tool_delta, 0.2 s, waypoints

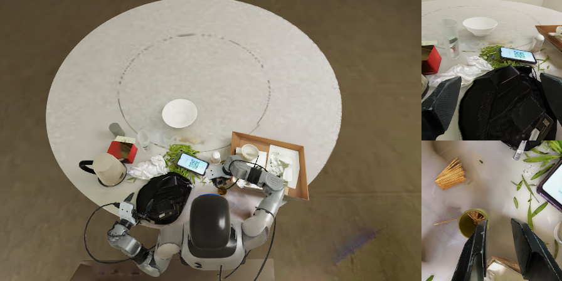R 36 1037 349, -35 92 -15, -29 4 96, 23. L -282 965 250, 34 24 91, 94 -4 -35, 82. Camera 1140, 0 88 48, 100 0 0

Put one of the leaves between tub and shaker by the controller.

R495537540501489490501 L500500500500500500500
